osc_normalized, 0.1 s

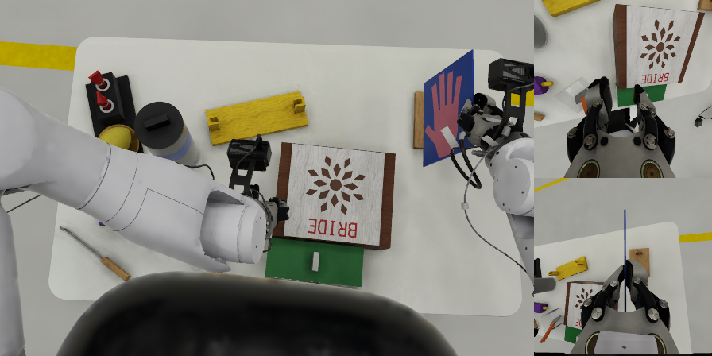R 507 -339 238, 73 15 -66, 0 -98 -22, 3. L 311 -1 179, 32 -22 -92, -3 -98 22, 38. Camera 170 -9 1092, 20 2 -98, 8 -100 0

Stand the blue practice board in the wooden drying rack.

[0.039, -0.018, -0.015, -0.064, 0.009, 0.002, 1.00, 0.000, 0.000, 0.000, 0.000, 0.000, 0.000, 0.39]
